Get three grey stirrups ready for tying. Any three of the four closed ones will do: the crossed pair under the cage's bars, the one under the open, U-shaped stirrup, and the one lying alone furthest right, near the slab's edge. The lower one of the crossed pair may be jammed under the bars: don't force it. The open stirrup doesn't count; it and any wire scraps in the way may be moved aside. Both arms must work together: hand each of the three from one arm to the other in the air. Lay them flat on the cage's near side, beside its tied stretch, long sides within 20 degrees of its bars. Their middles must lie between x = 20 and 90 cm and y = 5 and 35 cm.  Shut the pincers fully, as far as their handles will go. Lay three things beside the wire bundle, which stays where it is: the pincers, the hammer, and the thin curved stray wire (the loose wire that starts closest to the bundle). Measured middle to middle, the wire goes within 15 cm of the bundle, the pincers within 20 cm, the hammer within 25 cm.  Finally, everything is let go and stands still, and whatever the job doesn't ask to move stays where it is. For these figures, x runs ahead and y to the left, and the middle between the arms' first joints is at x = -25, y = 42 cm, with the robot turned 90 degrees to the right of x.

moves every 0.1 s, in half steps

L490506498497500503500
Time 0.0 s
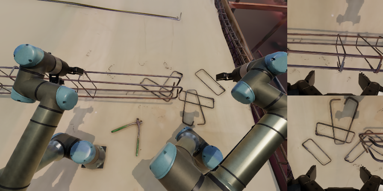C559 R609655368500590544400499502088 L401652375499588547400498502088

L460526489490498506500
L418554474481494511500
L383578454469490513500
L363594430461490512500
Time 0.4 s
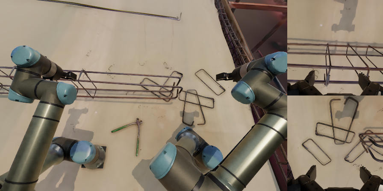C559 R609655368500590544400499502088 L385662369492593535400492499088

L352602405455490506500
L357602382453490497500
L371598368454488492500
L397586365460490487500
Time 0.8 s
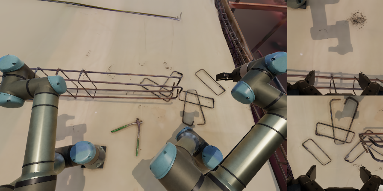C559 R609655368500590544400499502088 L360680348492599506400492494088

L423572374467492483500
L449554396476494484500
L473534434485494489500
L488514471493498495500
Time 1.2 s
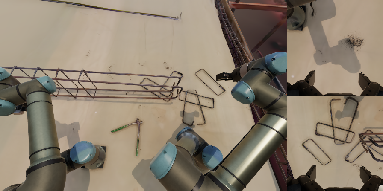C559 R609655368500590544400499502088 L351689331500600492400499491088

L498504494
hold
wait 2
L500500500500498500500
L500504503500494500500
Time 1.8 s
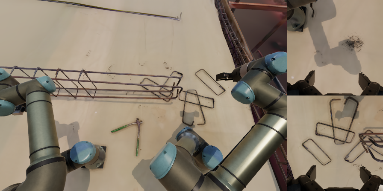C559 R609655368500590544400499502088 L351689330501600491400500491088

L500512506501488502500
L499520508501482502500
L501528510501476502500
L500534513501470502500
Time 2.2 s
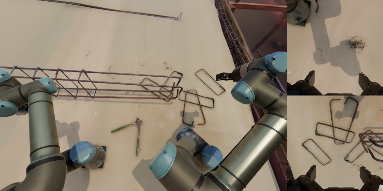C559 R609655368500590544400499502088 L351693332501600492402499478088

L502540514500466503500
L503546516500462503500
L503548516501458504500
L503554516501454504500
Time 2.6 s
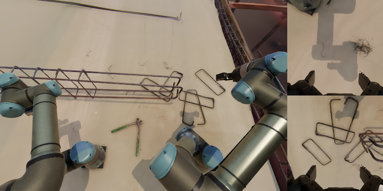C559 R609655368500590544400499502088 L351701335500600493411497455088

L504556515503452503500
L506558513503448503500
L507560512503446503500
L509560511501444504500
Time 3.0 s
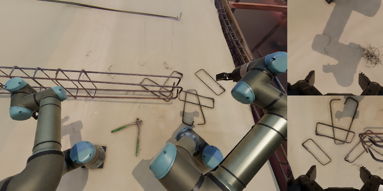C559 R609655368500590544400499502088 L352710337500600494428496431088

L508562509503444503500
L511562507503444503500
L511562504503444503500
L513560503501442502500
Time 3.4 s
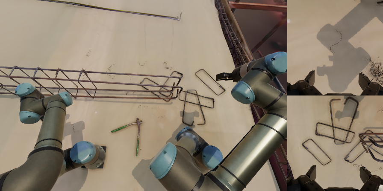C559 R609655368500590544400499502088 L354722338500600496457496410088

L513558500501442502500
L514556498501444502500
L515552496503448503500
L513550494503450500500
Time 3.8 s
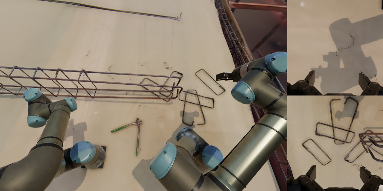C559 R609655368500590544400499502088 L356733338500600497496497400088

L512546493503452500500
L513544494503454500500
L512538493501458502500
L511534491501462502500
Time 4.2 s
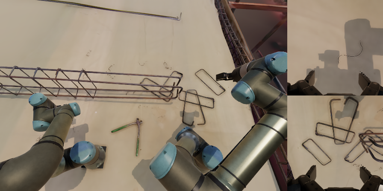C559 R609655368500590544400499502088 L359740337500600499525499403088

L509528489500468500500
L509526492502472499500
L508520494502478499500
L506516495503484500500
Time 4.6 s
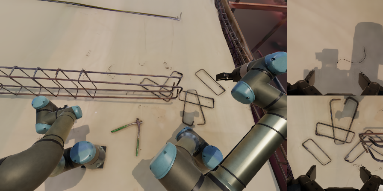C559 R609655368500590544400499502088 L360745336501600500541500409088

L503508495500490500500
L502504499
hold
hold
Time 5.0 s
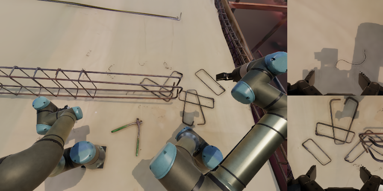C559 R609655368500590544400499502088 L361745335501600500544500410088

hold
hold
L501506502500500500460
L501512502500500500460
L503518500500500500460
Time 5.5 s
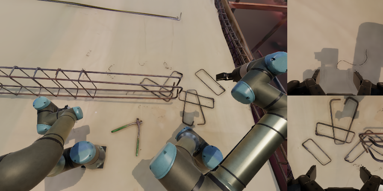C559 R609655368500590544400499502088 L361746336500600500544500410062

L503518497500500500460
L503516497500500500462
L503514497500500500472
L502512499500500500487
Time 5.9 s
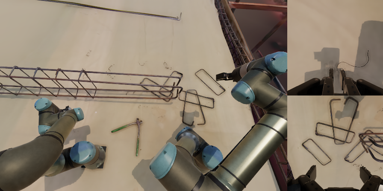C559 R609655368500590544400499502088 L361749336500600501544500410016

L502512499
L502512499
L503510497
L503510497
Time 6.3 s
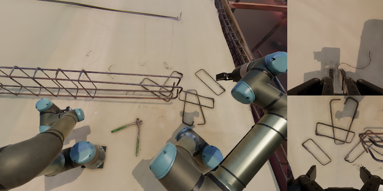C559 R609655368500590544400499502088 L361751336500600501544500410016

L503508497
L502508499
L502506499
L502508499
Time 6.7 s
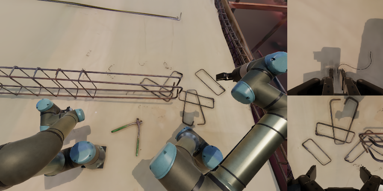C559 R609655368500590544400499502088 L361752336500600501544500410016

L502508496
L502508496
L502506499
L502508499
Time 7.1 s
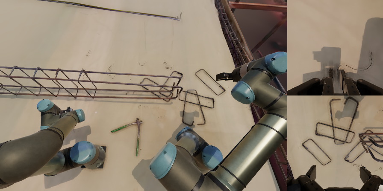C559 R609655368500590544400499502088 L361753336500600501544500410016

L502508499
L500508497
L502506499
L503504497
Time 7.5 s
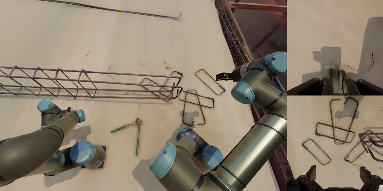C559 R609655368500590544400499502088 L361754336500600501544500410016

L502502496
L500502497
hold
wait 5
L500500500500500500484
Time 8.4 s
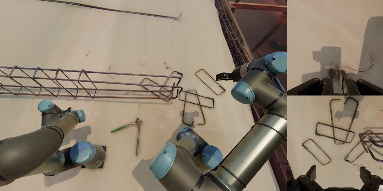C559 R609655368500590544400499502088 L362754336500600500544500410016

L500500500500500500484
L500500500500500500486
hold
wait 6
L500488500
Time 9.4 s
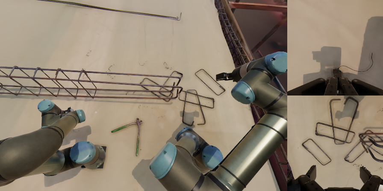C559 R609655368500590544400499502088 L362754336500600500544500410001

L500476500
L500466500
L500466503
L500466503
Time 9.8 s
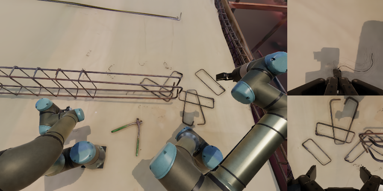C559 R609655368500590544400499502088 L362749335501600500544500410001

L500464503
L500472503
L500484503
L500496503
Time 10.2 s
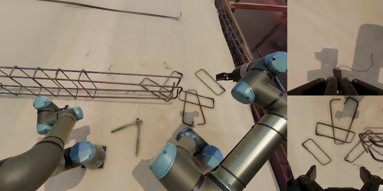C559 R609655368500590544400499502088 L362745336500600500544500410001

hold
hold
L484498503
L442498502500494500500
L391500495500488500500
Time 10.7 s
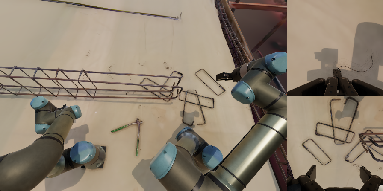C559 R609655368500590544400499502088 L358745336500600500544500410001

L354508482500482500500
L356514469500484500500
L393514469500488500500
L450508484
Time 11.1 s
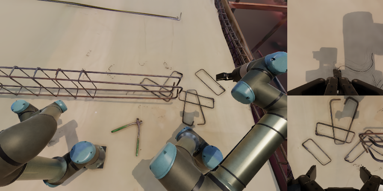C559 R609655368500590544400499502088 L333747331500600500554500416001

L486502496
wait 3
L500504503
L500508503
L501512502
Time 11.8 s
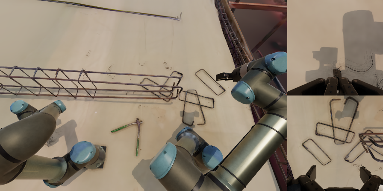C559 R609655368500590544400499502088 L332748331500600500554500416001

L502514499
L502512499
L502510499
L502510499
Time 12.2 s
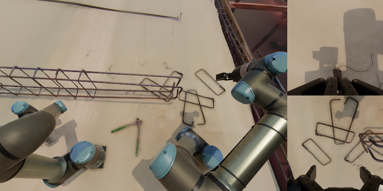C559 R609655368500590544400499502088 L332749331500600500554500416001

L502510499
L502508499
L502506499
L502508499
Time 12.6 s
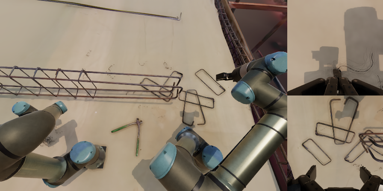C559 R609655368500590544400499502088 L332751331500600500554500416001

L502508499
L502508499
L502506499
L502506499
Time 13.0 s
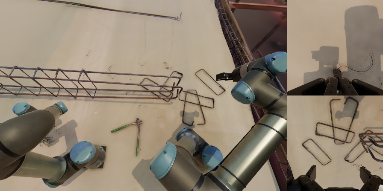C559 R609655368500590544400499502088 L332752331500600500554500416001

L502506499
L500508500
L500508500
L502508499
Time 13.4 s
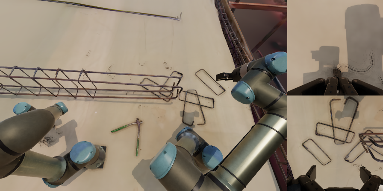C559 R609655368500590544400499502088 L332753331500600500554500416001

L502504499
hold
hold
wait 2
L502500499500500500530
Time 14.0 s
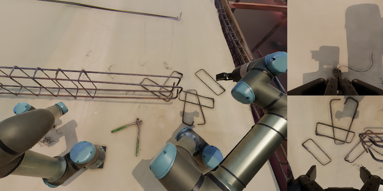C559 R609655368500590544400499502088 L332753331500600500554500416002

L502500499500500500530
L500500500500500500528
L500500500500500500515
hold
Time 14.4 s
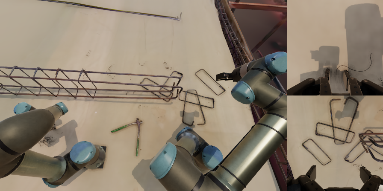C559 R609655368500590544400499502088 L332753331500600500554500416031

hold
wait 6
L500488500
L500476500
L498466501
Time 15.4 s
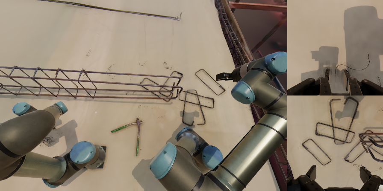C559 R609655368500590544400499502088 L332751331501600500554500416030

L498466501
L498466501
L498466501
L498466501
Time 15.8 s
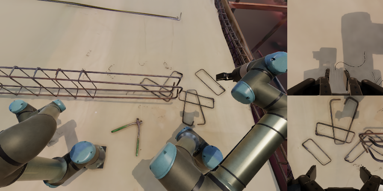C559 R609655368500590544400499502088 L332745331501600500554500416030

L498472501
L498484501
L498494501
hold
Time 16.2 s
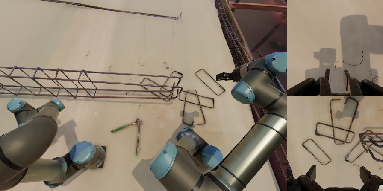C559 R609655368500590544400499502088 L332742331500600500554500416030

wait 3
R507514505497500500500
R521552516493498501500
R540608532483498501500
R549664543476496502500
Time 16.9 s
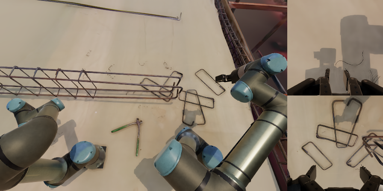C559 R612663371499591541400499501088 L332742331500600500554500416030

R545706541470494502500
R532738528469492500500
R514750507465492498500
R494744487466492497500
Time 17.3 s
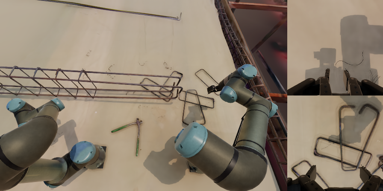C559 R619710376498598519400499497088 L332742331500600500554500416030

R479722466466490497500
R473688455472490498500
R473642455476492497500
R480586467486496496500
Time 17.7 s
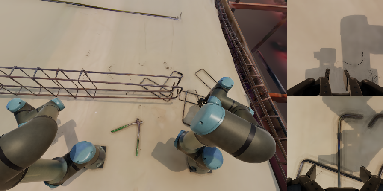C559 R614743369500600501400500492088 L332742331500600500554500416030

R490536485493498498500
R497508497
hold
hold
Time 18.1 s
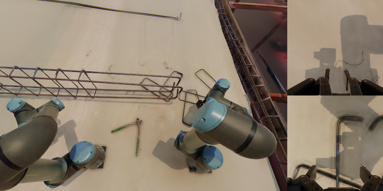C559 R613746368500600499400500491088 L332742331500600500554500416030

hold
R500508500500500500460
R500514500500500500460
R499520498500500500460
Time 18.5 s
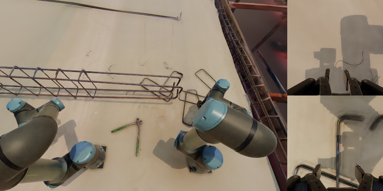C559 R614747368500600500400500491064 L332742331500600500554500416030

R499518498500500500460
R499518498500500500472
R499514498500500500481
R499514498500500500492
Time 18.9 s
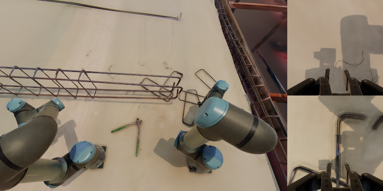C559 R613750368500600500400500491028 L332742331500600500554500416030

R499512498
R499512498
R499510498
R500510500
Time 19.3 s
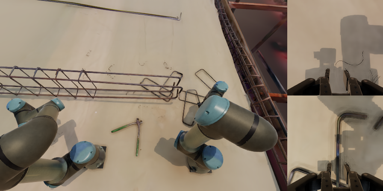C559 R613752368500600500400500491028 L332742331500600500554500416030

R500508500
R499508498
R499506498
R499508498
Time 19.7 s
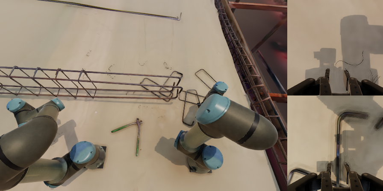C559 R613753368500600500400500491028 L332742331500600500554500416030

R500506500
R499506498
R499506498
R499506498
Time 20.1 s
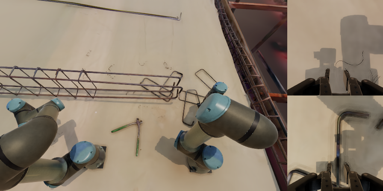C559 R613754368500600500400500491028 L332742331500600500554500416030

R499508498
R499506498
R499508498
R500506500
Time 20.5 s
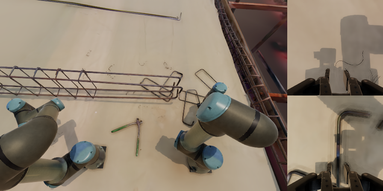C559 R613755368500600500400500491028 L332742331500600500554500416030

R499504498
hold
hold
hold
R500502500500498500472
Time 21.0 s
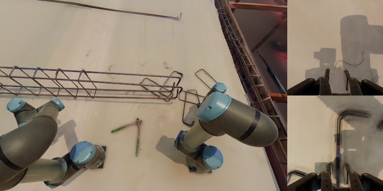C559 R613755368500600500400500491028 L332742331500600500554500416030

R500500500500498500472
R500500500500500500473
R500500500500500500488
R500500500500500500493
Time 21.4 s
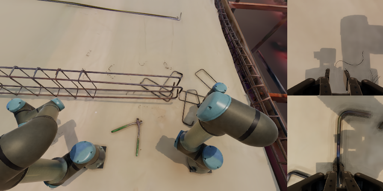C559 R613755368500600500400500491007 L332742331500600500554500416030

R500500500500500500493
R500500500500500500493
hold
hold
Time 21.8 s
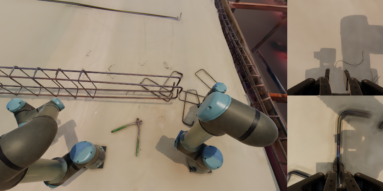C559 R613755368500600500400500490007 L332742331500600500554500416030

hold
hold
R500488500
R500476500
R501466502
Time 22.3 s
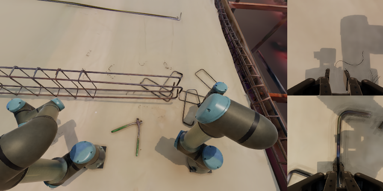C559 R613753368500600500400500490007 L332742331500600500554500416030

R501466502
R501466502
R501466502
R501466502
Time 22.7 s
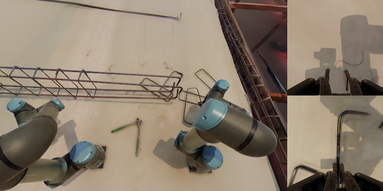C559 R613747368500600500400500490007 L332742331500600500554500416030

R501470502
R500482500
R501494502
hold
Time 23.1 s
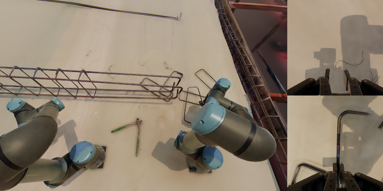C559 R613744368500600500400500490007 L332742331500600500554500416030

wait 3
R509498495
R531500481
R563500460
R591502437
